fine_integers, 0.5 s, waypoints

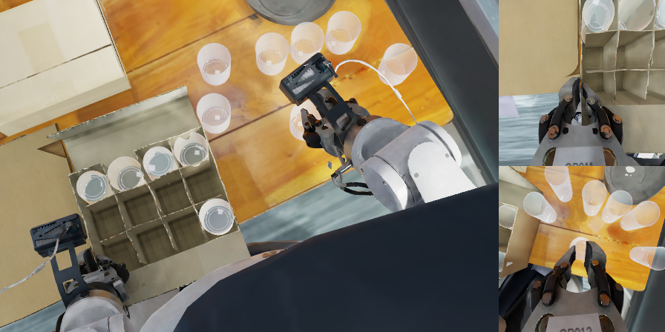R 366 -63 110, 52 38 -77, 56 -83 -4, 15. L 171 271 72, 51 15 -85, 28 -96 0, 2. Camera 114 49 1115, 17 -1 -98, -8 -100 0
36608,-6284,10986,-26377,-7828,-9434,1518,17061,27092,7187,-29205,-4105,-8366,171

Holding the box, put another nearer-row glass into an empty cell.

37960,-7937,9891,-26931,-7077,-9395,1696,17057,27054,7175,-29211,-4167,-8468,0
